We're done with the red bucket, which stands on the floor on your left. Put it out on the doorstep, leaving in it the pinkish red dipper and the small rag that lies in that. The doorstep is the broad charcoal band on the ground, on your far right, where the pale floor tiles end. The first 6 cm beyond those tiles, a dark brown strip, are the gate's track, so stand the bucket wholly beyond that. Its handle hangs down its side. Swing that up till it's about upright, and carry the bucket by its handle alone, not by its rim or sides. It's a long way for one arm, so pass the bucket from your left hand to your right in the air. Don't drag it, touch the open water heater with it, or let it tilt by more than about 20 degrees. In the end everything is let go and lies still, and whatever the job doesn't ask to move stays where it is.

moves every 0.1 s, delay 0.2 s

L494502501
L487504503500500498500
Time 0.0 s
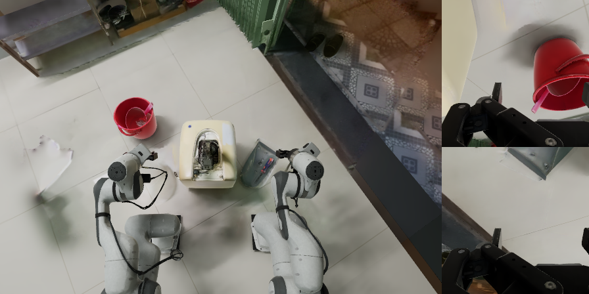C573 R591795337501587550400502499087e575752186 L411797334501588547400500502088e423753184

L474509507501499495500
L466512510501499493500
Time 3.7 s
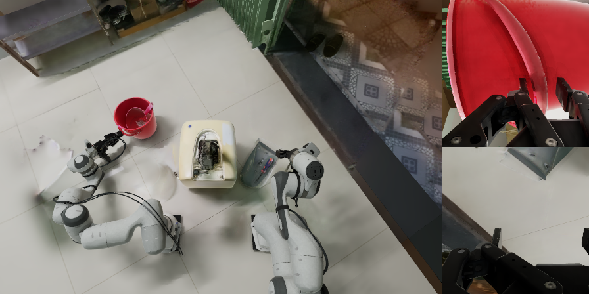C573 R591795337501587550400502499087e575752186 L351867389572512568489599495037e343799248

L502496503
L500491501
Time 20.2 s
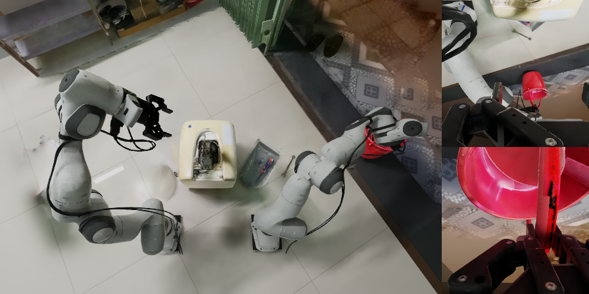C573 R749807373549580536442499581020e610756301 L460706333562579500499501600087e388735256

R509514503
R507510502
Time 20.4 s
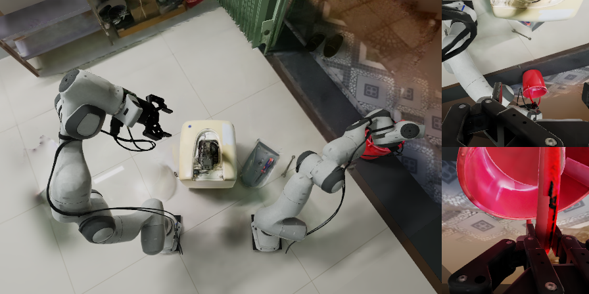C573 R752813374549580536442499581020e612759302 L460706333562579500499501600087e388735256

R506506501
R504507502
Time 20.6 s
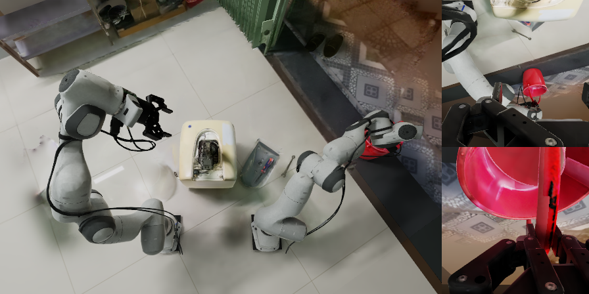C573 R752816374549579536442499581020e613760303 L460706333562579500499501600087e388735256

R504503501
R503503500
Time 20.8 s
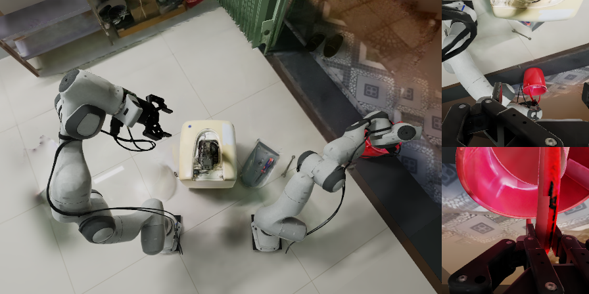C573 R753817374549579536442499581020e613760303 L460706333562579500499501600087e388735256

R503503500
R502503500
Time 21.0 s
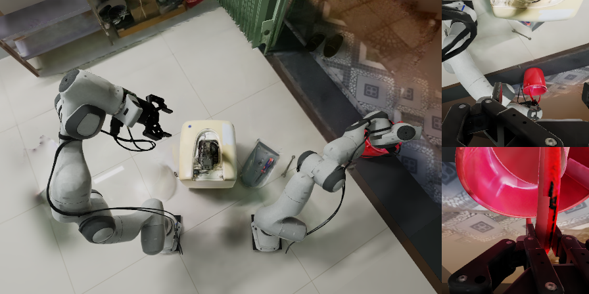C573 R753817374550579537442499581020e614760303 L460706333562579500499501600087e388735256

R502503500
R502503499
R502503499
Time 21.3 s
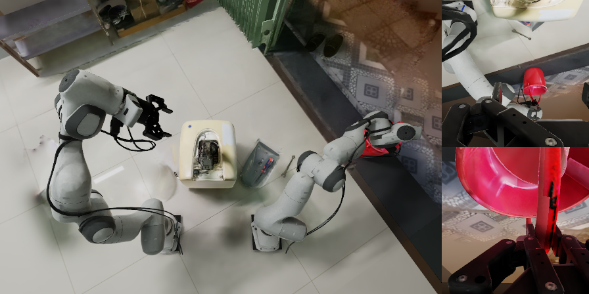C573 R753817375550579537442499581020e614761303 L460706333562579500499501600087e388735256

R502503499
R502503499
R502503499
R502503499
R502503499
R501503499
R501502499499500500517
R500501498499500500517
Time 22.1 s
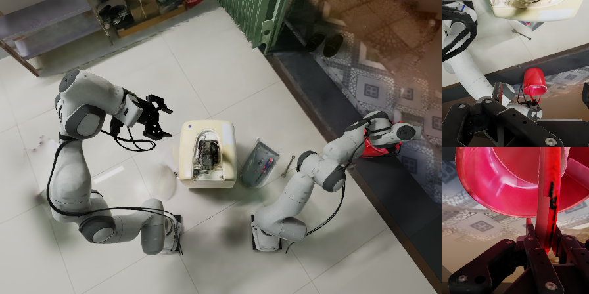C573 R753817375550578537442499581020e614761303 L460706333562579500499501600087e388735256

R496496495499500500524
R493486494500500499517
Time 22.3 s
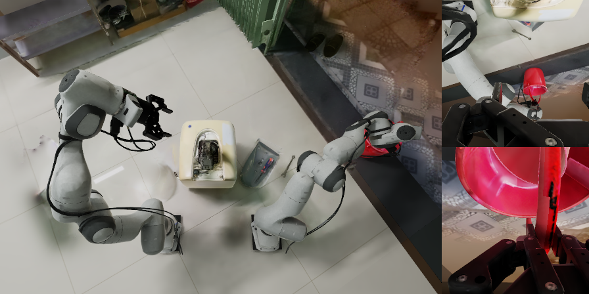C573 R753818374550579536442500581031e614761303 L460706333562579500499501600087e388735256

R481472487500500499523
R473466480500500499515
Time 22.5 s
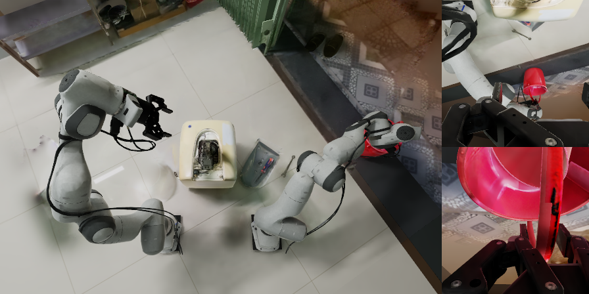C573 R752816374550579536442499581043e612759302 L460706333562579500499501600087e388735256

R465464476500500500529
R464466474499500500521
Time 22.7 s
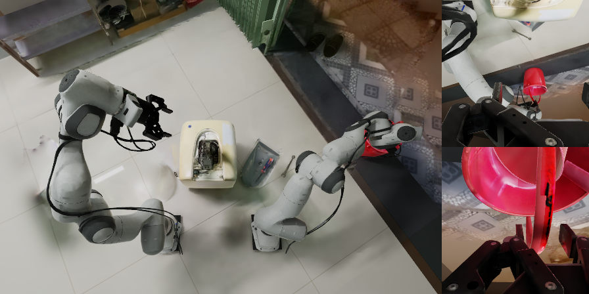C573 R747809370550578536442500581053e607752299 L460706333562579500499501600087e388735256

R467472476499500500522
R470477478500500499514
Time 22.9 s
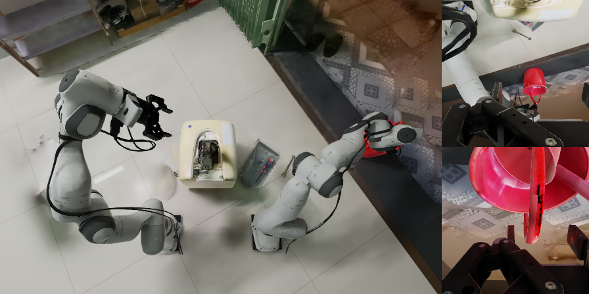C573 R740802365550579537441500581069e601745294 L460706333562579500499501600087e388735256

R479485483500500499511
R485489488
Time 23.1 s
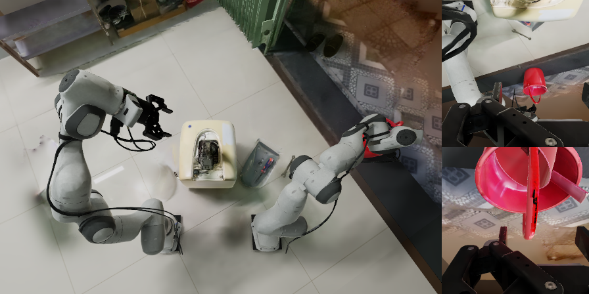C573 R733797360550579537441500581084e595738286 L460706333562579500499501600087e388735256

R495494494
R498497498
